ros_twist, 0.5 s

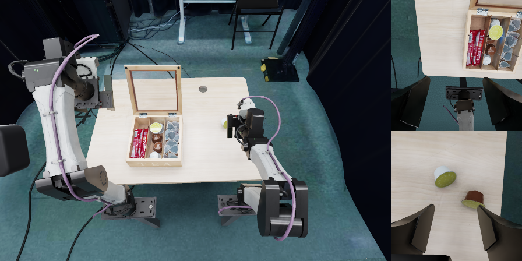R 310 -228 92, 81 9 -58, 10 -100 -1, 72. L 269 279 316, 47 2 -88, 3 -100 0, 87. Camera -143 -31 866, 50 -1 -87, -3 -100 0

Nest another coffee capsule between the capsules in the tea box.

right_twist: {linear: {x: -0.002, y: -0.035, z: -0.036}, angular: {x: -0.01, y: -0.09, z: -0.22}}
right_gripper: {position: 0.072}
left_twist: {linear: {x: 0.000, y: 0.000, z: 0.000}, angular: {x: 0.00, y: 0.00, z: 0.00}}
left_gripper: {position: 0.087}
